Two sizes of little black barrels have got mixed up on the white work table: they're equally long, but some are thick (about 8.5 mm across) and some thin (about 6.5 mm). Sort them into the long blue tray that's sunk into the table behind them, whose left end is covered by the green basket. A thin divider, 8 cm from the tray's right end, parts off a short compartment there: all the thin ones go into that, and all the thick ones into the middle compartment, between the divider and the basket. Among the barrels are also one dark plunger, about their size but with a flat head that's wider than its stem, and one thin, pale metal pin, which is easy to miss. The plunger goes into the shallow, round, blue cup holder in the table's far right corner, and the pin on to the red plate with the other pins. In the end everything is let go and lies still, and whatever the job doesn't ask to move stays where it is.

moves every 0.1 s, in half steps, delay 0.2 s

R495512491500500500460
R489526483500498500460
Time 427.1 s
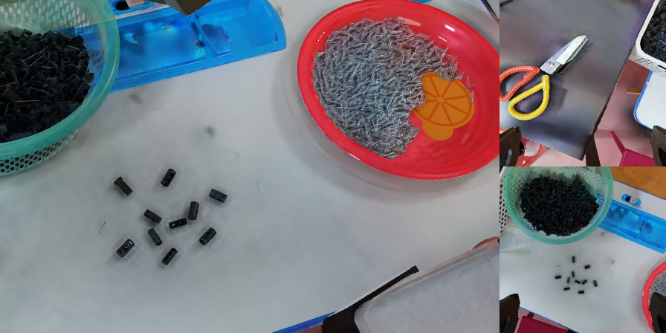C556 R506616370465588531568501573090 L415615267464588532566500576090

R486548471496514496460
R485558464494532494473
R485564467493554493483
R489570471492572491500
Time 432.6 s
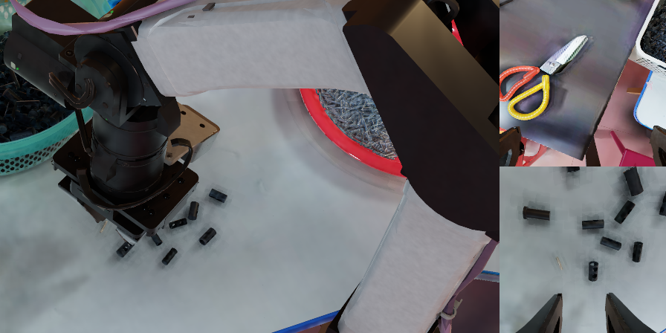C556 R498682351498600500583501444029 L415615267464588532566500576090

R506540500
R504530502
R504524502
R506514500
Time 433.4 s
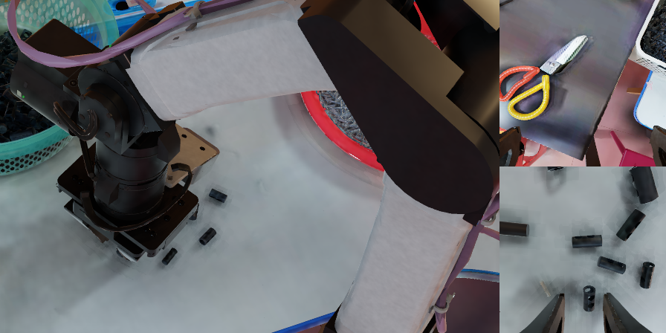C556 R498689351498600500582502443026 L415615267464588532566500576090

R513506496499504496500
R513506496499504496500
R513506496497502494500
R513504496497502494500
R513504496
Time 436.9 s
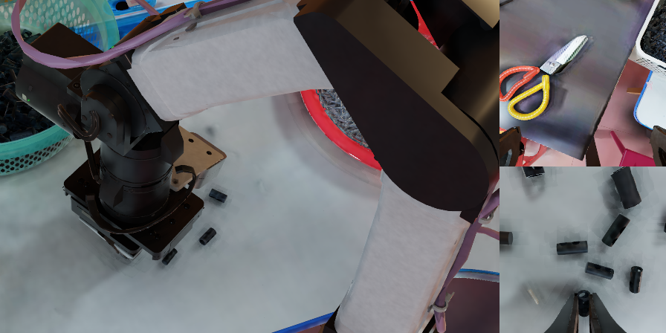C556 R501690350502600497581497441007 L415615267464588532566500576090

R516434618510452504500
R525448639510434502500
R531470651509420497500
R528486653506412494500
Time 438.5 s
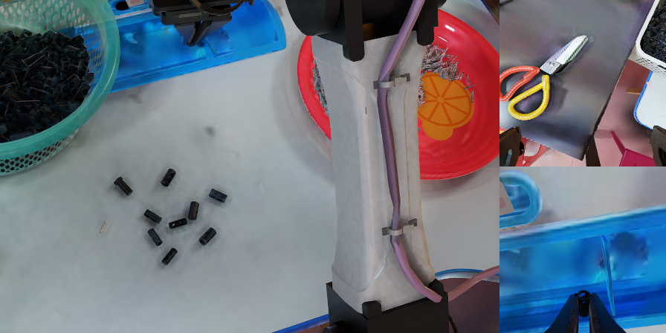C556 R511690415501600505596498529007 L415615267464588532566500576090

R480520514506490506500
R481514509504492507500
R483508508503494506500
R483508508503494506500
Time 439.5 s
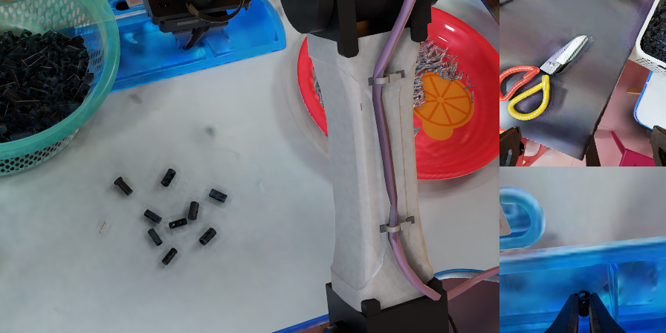C556 R510694417499600507595498533007 L415615267464588532566500576090

R491500505
R493500504
R494500503
R493500501
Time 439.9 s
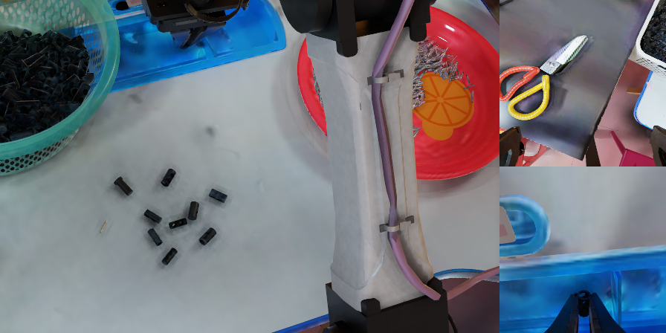C556 R510694418498600508594499533007 L415615267464588532566500576090

R493500501
R493500501
R494502503
R494502503
R494500503
R496500501
R496502501
R496502501
R496500501
R496502501
R496502501
R496500501500498500508
R496500501500498500508
R496502501500498500506
R496500501
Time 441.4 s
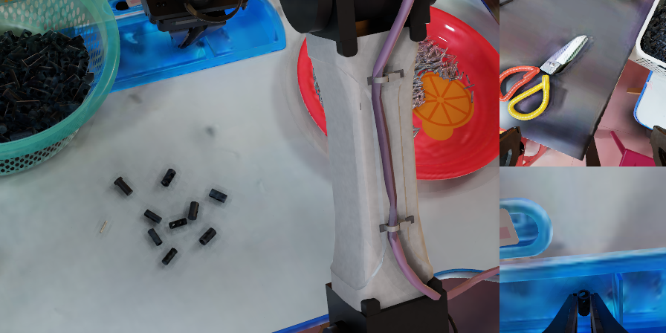C556 R510694418498600508594500533014 L415615267464588532566500576090

R496500501
R496500501
R494484500
R490470498
R493438484499510501500
R496404473500524500500
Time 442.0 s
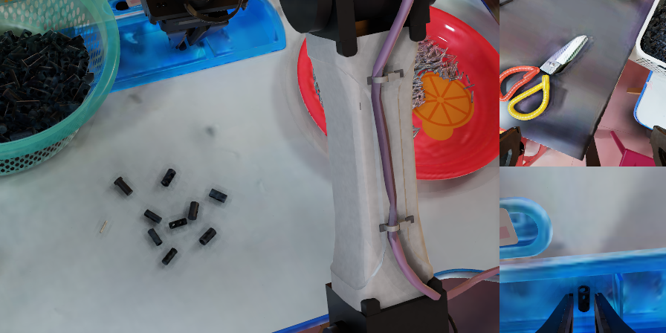C556 R510694417498600508594499533014 L415615267464588532566500576090

R503394431500544500514
R508392396501558501514
R510422366499566501507
R509454359496570498500
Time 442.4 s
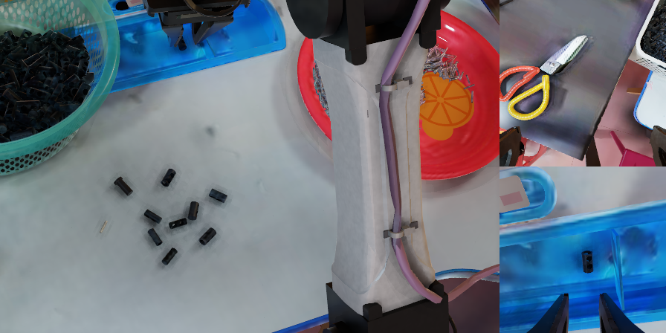C556 R510684408499600505598500520027 L415615267464588532566500576090

R500480373496570498500
R494488384499568499500
R489494405501562501500
R485496420506558503500
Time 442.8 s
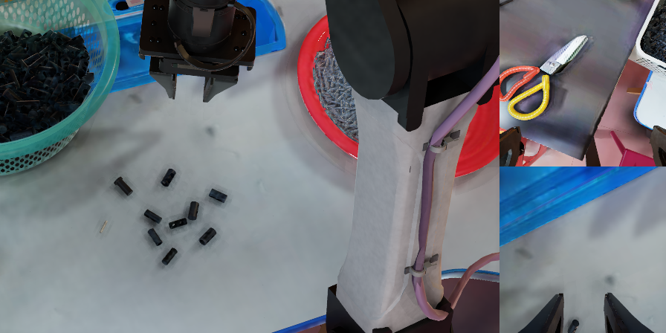C556 R511681384502600498600498491028 L415615267464588532566500576090

R481510443507552504500
R481522457507546504500
R483528480508534506500
R486528497508524506500
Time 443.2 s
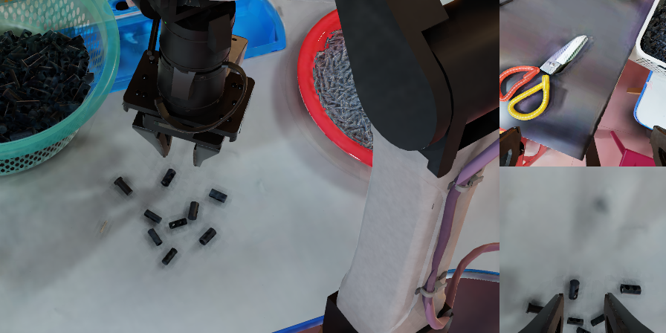C556 R510685371503600496595496469028 L415615267464588532566500576090

R487518510508516506500
R490516513507512504500
R496512507504508504500
R499506501501506501500
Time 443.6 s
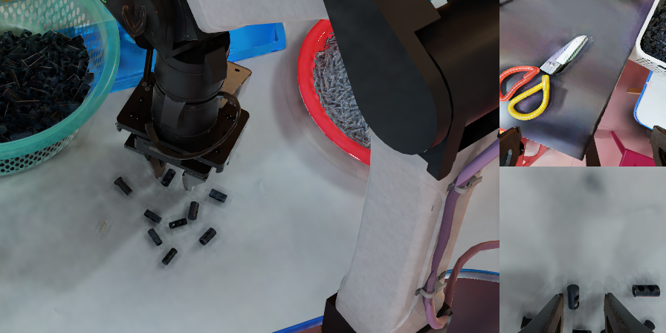C556 R509689370501600499592499461028 L415615267464588532566500576090

hold
hold
hold
R500498503503504500478
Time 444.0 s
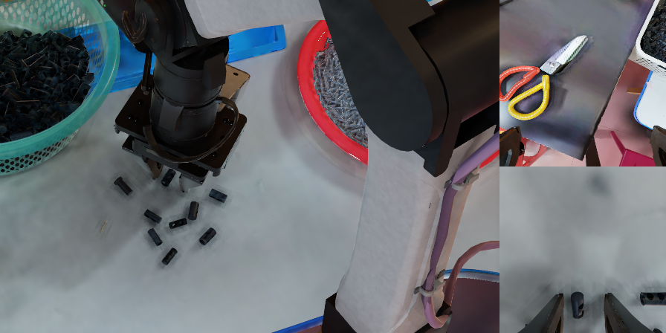C556 R509690370500600499592499461028 L415615267464588532566500576090

R500498503503504500478
R500498503503504500490
hold
hold
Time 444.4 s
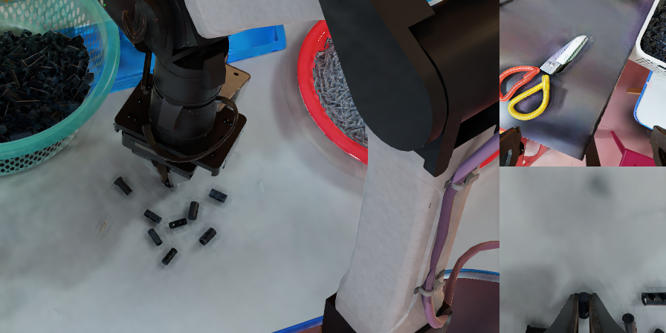C556 R509690371500600499591500459007 L415615267464588532566500576090

hold
R504484502
R506470503
R506448527500486500500
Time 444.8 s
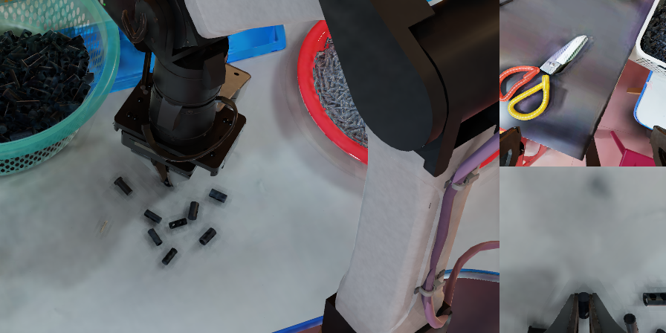C556 R509690371500600499591500458007 L415615267464588532566500576090

R504426554501472501500
R502428598504450502500
R509446613500432500500
R516478612496422496500
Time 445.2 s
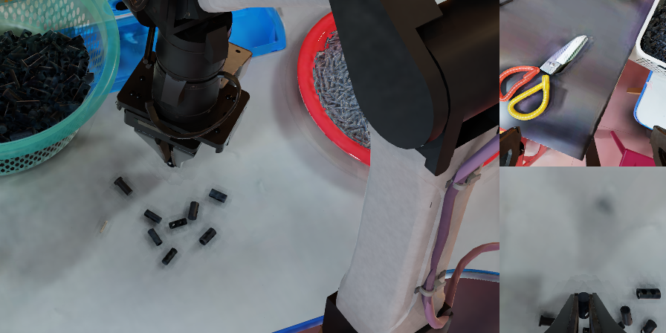C556 R508681379498600502594502465007 L415615267464588532566500576090

R520496605493416493500
R519504595494418494500
R514506592496422496500
R512518577496430496500
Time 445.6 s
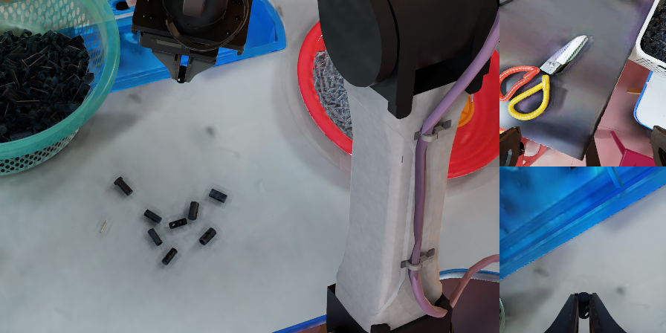C556 R510680399499600501600501498007 L415615267464588532566500576090

R511530564496436496500
R510544540497444497500
R508550526497450497500
R505546517499462499500
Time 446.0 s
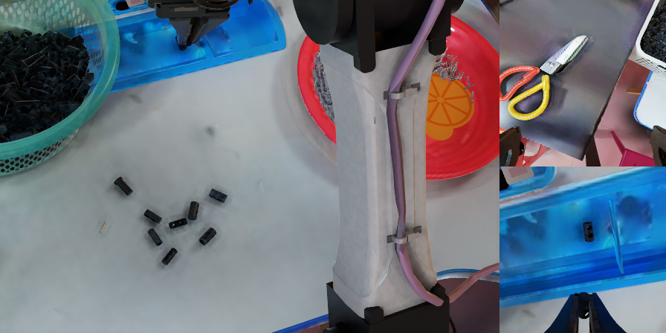C556 R511685410500600500596501526007 L415615267464588532566500576090

R502544517503474500500
R500534514504484502500
R498528510503488500500
R500520506501492499500
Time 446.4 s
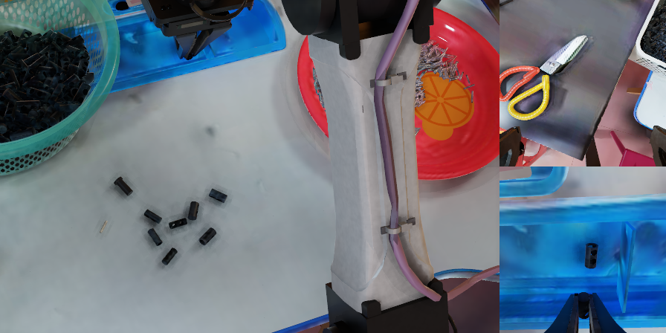C556 R511691411500600499592501539007 L415615267464588532566500576090

R501516504500494500500
R501510501
R503508500
R501508499
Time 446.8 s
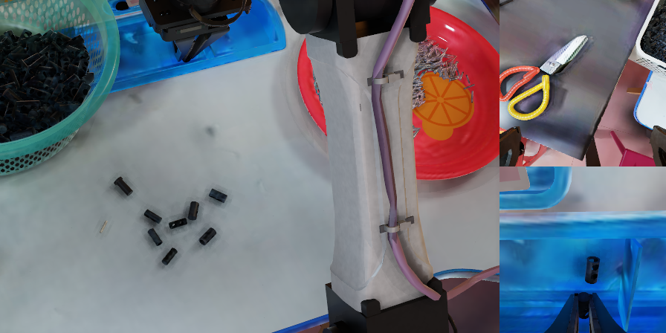C556 R510693412500600500591500541007 L415615267464588532566500576090

R503508497
R503508497
R503508497
R503506500
R503506500
R503506500
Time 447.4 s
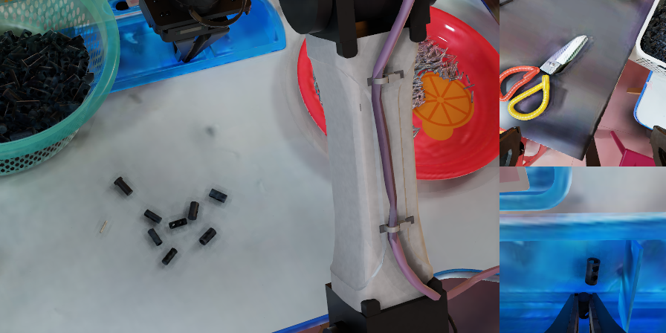C556 R510693412500600500591500541007 L415615267464588532566500576090

R503506500
R501506499
R503506500
R503504500
